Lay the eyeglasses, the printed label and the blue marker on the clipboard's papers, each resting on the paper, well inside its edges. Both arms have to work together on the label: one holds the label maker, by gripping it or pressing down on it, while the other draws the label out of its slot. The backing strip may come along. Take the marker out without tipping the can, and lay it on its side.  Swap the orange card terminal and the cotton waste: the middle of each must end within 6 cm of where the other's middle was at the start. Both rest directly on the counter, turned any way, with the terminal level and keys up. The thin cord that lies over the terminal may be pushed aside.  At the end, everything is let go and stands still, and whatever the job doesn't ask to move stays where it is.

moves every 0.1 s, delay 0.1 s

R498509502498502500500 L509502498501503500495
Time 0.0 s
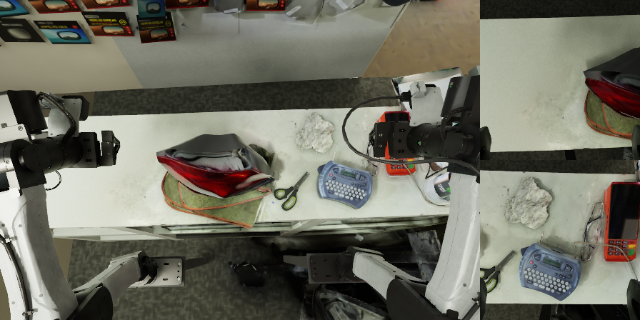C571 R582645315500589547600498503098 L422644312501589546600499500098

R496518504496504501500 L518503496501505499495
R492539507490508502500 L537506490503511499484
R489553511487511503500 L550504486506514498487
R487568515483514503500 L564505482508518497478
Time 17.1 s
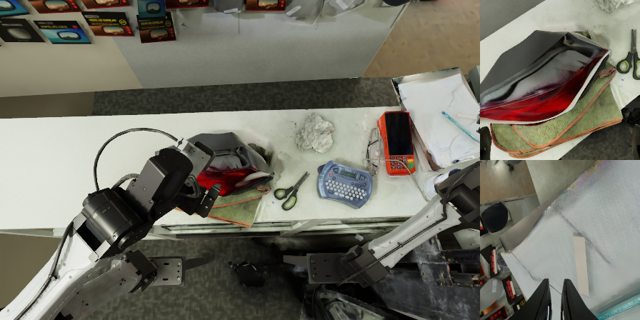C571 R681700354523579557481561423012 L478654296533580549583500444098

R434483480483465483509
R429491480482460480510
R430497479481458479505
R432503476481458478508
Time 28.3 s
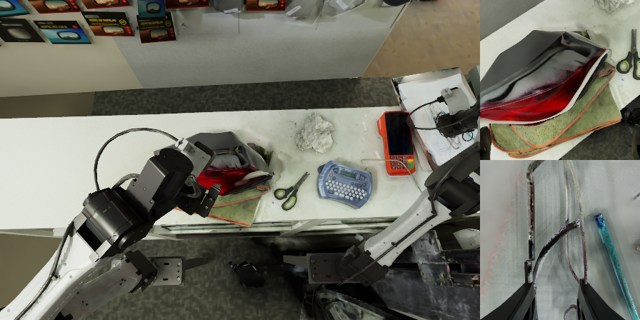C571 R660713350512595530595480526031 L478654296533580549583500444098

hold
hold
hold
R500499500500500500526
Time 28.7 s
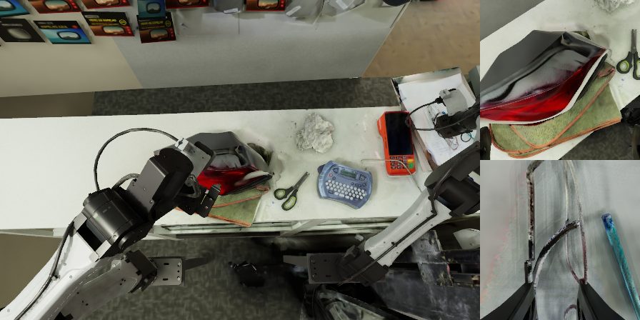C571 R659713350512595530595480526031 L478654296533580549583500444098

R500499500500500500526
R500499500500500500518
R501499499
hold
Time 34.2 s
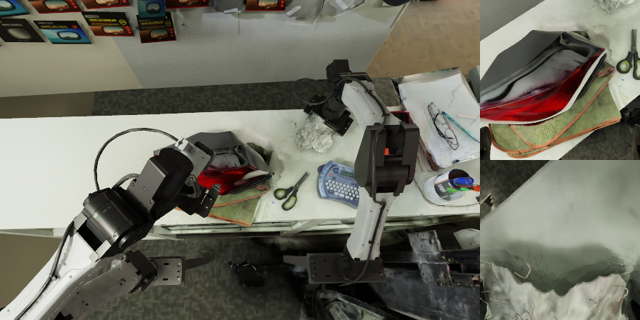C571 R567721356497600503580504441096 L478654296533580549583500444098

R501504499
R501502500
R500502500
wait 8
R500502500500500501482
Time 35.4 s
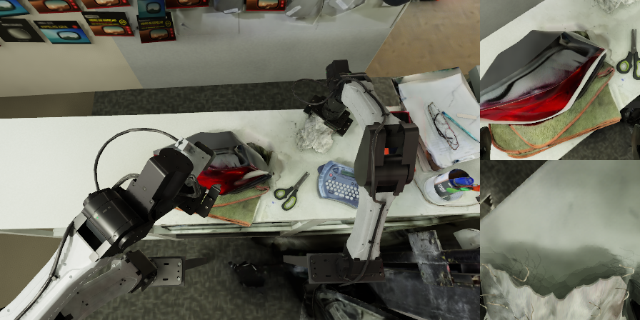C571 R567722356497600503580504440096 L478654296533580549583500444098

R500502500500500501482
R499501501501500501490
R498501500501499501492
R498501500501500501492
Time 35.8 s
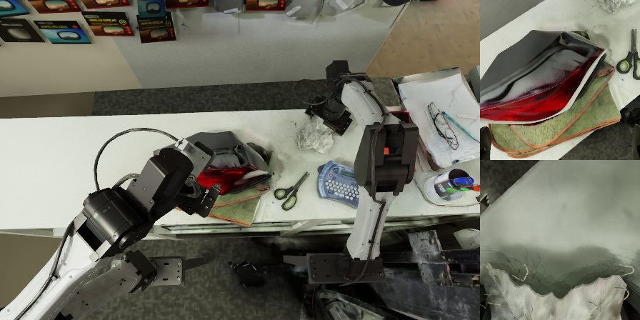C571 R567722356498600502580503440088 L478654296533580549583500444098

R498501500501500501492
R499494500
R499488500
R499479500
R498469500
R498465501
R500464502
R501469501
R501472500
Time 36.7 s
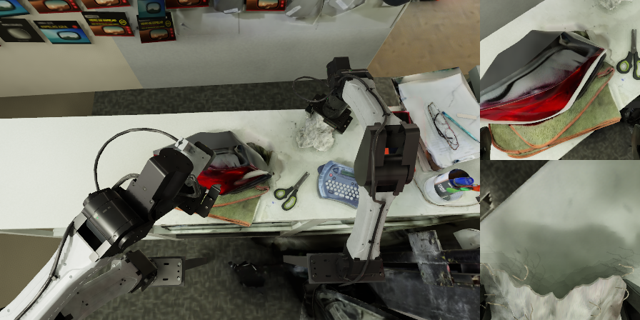C571 R567719356497600501580503440088 L478654296533580549583500444098

R501474500
R502475501
R502475502
R501475502503500499490
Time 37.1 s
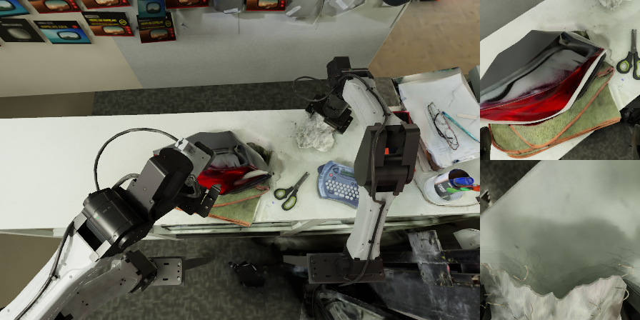C571 R567718355497600500580502440088 L478654296533580549583500444098

R501477502503500500490
R501480502503500500490
R501484502
R500491502
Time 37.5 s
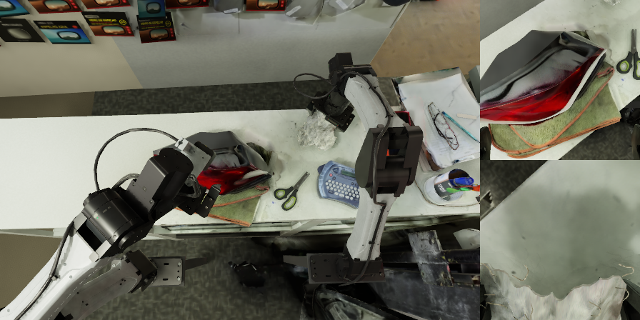C571 R567713356497600502580504440087 L478654296533580549583500444098

hold
R500503499
R500504499
R500504500
R500504500
R500504500
R500504500
R500504500
R500503500
R500503500
R509503501500495500490
R517503503500490499490
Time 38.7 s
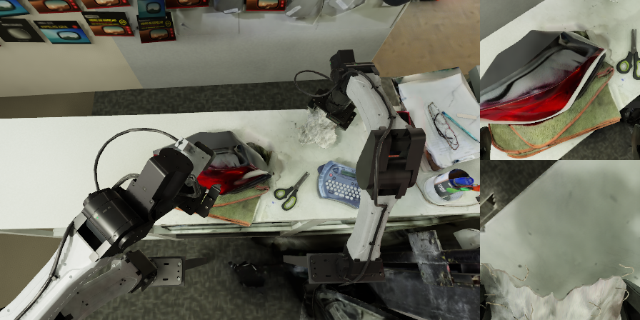C571 R567711356497600503581505442087 L478654296533580549583500444098

R535503506500479499490
R550502509500471499490
R554507510499467499490
R549514506498466499490
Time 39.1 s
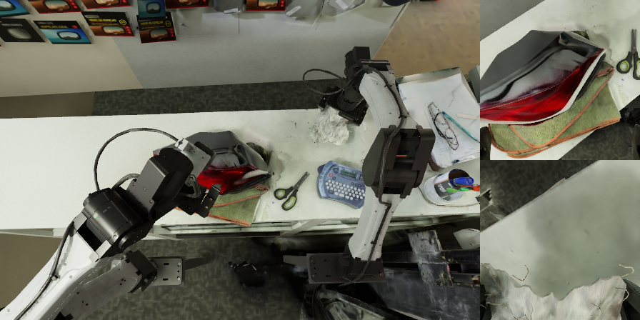C571 R583710361497600506591505460087 L478654296533580549583500444098

R530525500496472499490
R515532497496479499490
R503530498497486500490
R499528499498491500490
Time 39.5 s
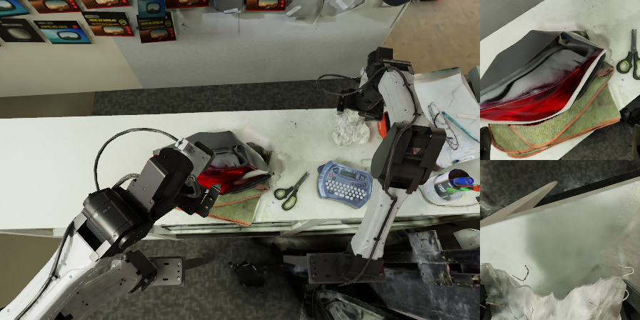C571 R590716360497600504597504476087 L478654296533580549583500444098

R499522499498495500490
R499517499498496500490
R499514498497497500490
R499512497497498500490
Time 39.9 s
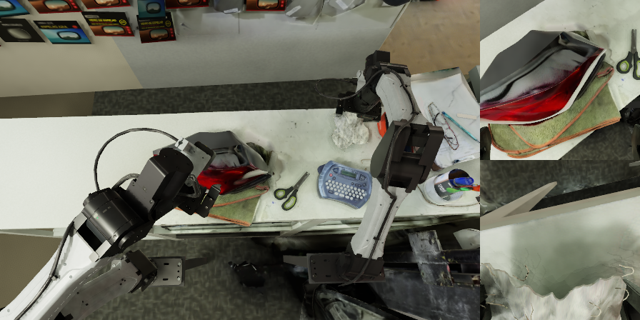C571 R590718361497600504598504479087 L478654296533580549583500444098

R499512496497498500490
R499511497497499500490
R499510497
R499507497
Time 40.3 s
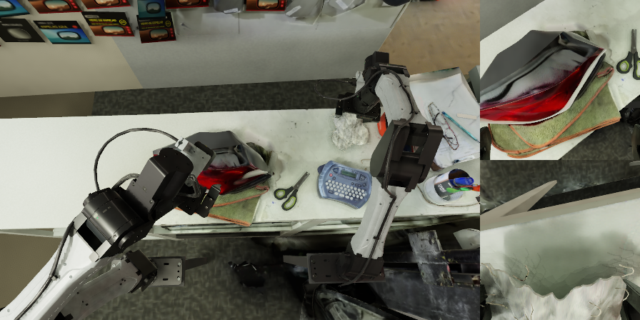C571 R590721360497600502598504480087 L478654296533580549583500444098

R499503499
hold
hold
R499499500500499500514
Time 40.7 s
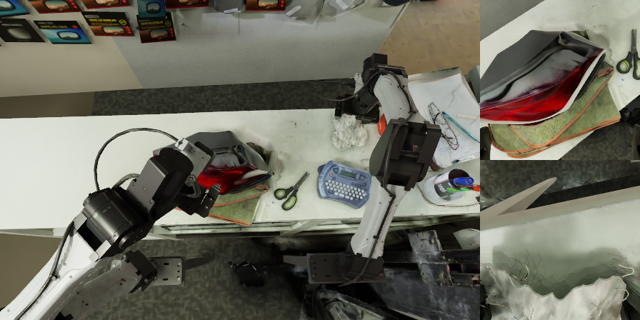C571 R590721360497600502598504480088 L478654296533580549583500444098

R499499500500500500512
R499499500500500500509
R500499499
hold
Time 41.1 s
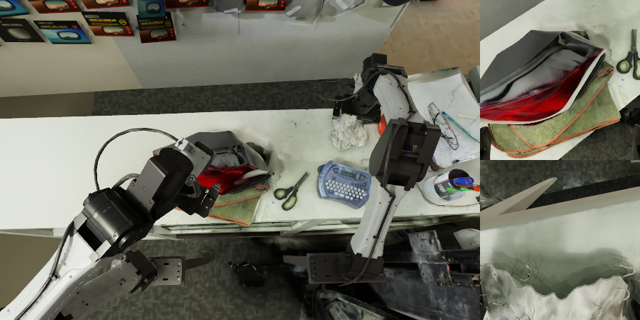C571 R589721360496600502598504480097 L478654296533580549583500444098

hold
R500491499
R501483499
R501468499502500500500
R502453501505500499500
R508434498511499498500
R515416495517498497500
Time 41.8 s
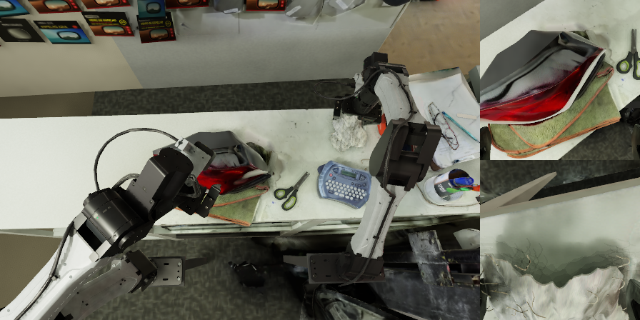C571 R589717359496600500598504481097 L478654296533580549583500444098

R529414486521495497500
R541425477522494496500
R555452467521491496500
R561473465521489496500
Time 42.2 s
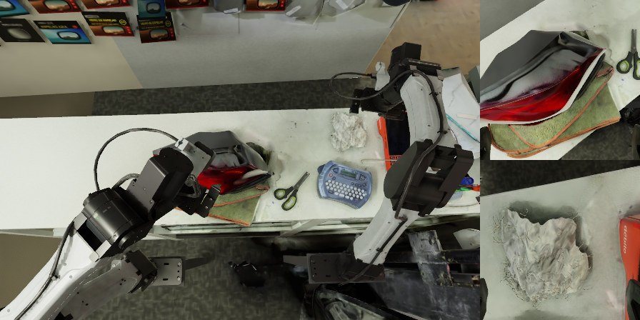C571 R602694348499598519599504485097 L478654296533580549583500444098

R558486470521486496500
R555489477522485495500
R544492489522485494500
R535494496520486494500
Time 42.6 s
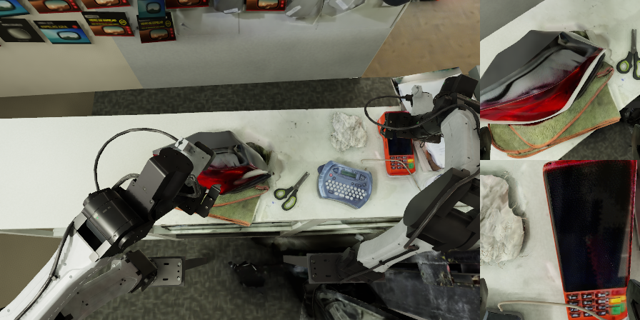C571 R620697334499595530600504493097 L478654296533580549583500444098

R521495506517488495500
R512494511514491496500
R506490513512493496500
R504487511510496497500
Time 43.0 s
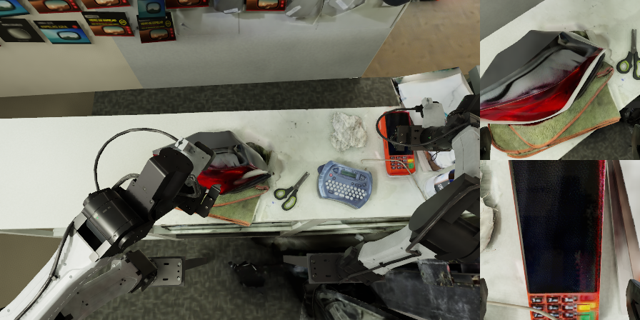C571 R623700334498593536600502500097 L478654296533580549583500444098

R503486509508498498500
R503486507507499498500
R503486506506499499500
R502486506506499499500
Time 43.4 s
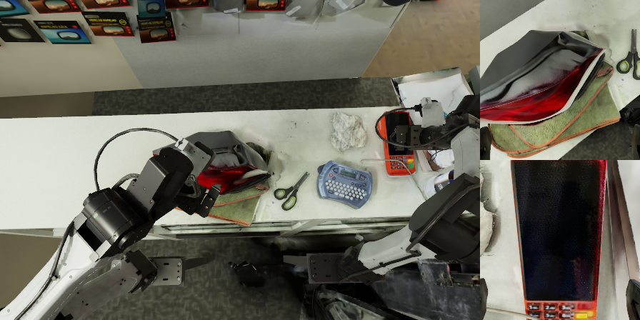C571 R623700336498592539600501502097 L478654296533580549583500444098

R501487505506499499500
R502488504505500499500
R502493502503500499500
R502499500
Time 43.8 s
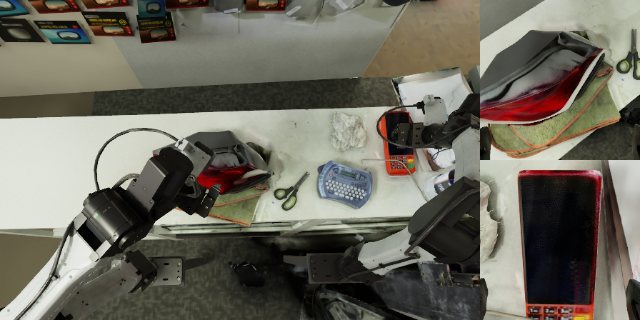C571 R623696337499590543600500503097 L478654296533580549583500444098

R501502499
R500503499
R500503500
R500503500
R500503500
R500503500
R500502500
R500503499
R500502500
R500512502
R500521504499501500500
R500535506
R501544507499503500500
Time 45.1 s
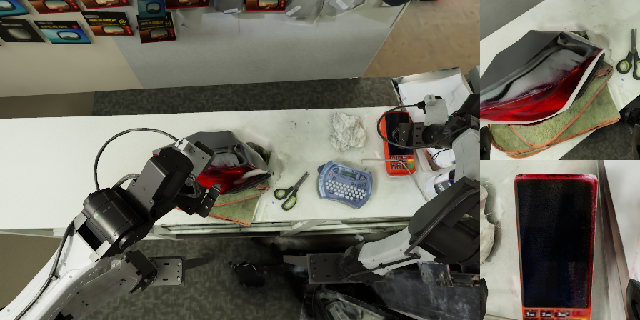C571 R624702337498590543600500503097 L478654296533580549583500444098

R501542509
R502535512
R503524512502502498500
R503519511502502498500
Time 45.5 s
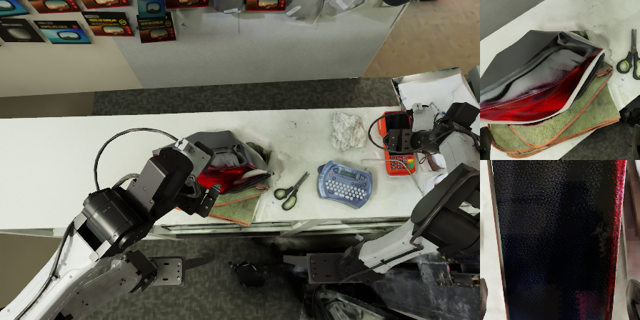C571 R623712339498591542600501502097 L478654296533580549583500444098

R502513507
R500509505
R500506502
R499506501
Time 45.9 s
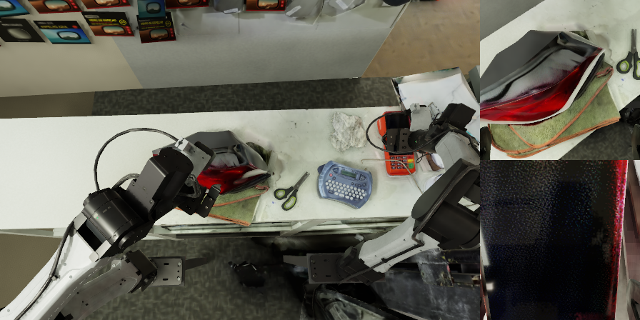C571 R624714341499590544600500502097 L478654296533580549583500444098

R499506500
R498506500
R498506499
R498504499
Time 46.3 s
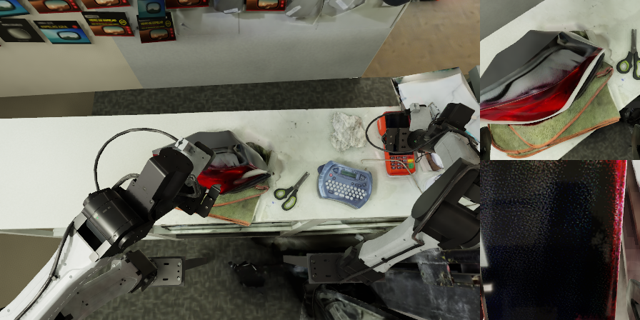C571 R624715341500590543600500501097 L478654296533580549583500444098

R500502499
hold
hold
R500500500500499500468
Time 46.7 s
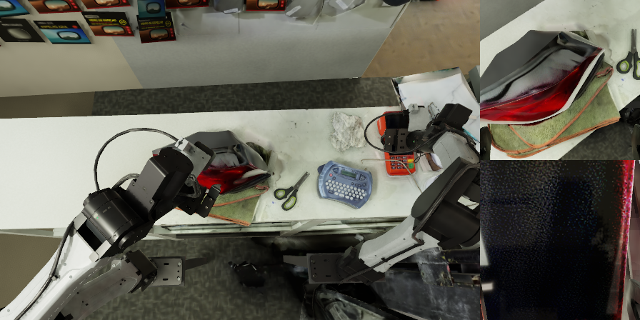C571 R624715341500590543600500500091 L478654296533580549583500444098

R500500500500499500468
R500500500500499500482
R501500500500500500487
R501500500500500500487
